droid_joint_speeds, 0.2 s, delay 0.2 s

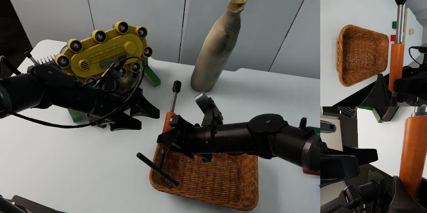R joints 35 88 -46 80 36 -24, 219 21 223, 8 83 -54, 0 -55 -84, 24. L joints -17 76 -44 -67 48 17, 248 76 262, 21 -78 -59, 3 -60 80, 64. Camera -54 -6 715, 60 9 -79, 18 -98 2

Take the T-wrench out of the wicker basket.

[0.00, 0.00, 0.00, 0.01, 0.00, 0.00, 1.00, -0.33, 0.36, -0.08, -0.42, -0.32, 0.36, 0.55]
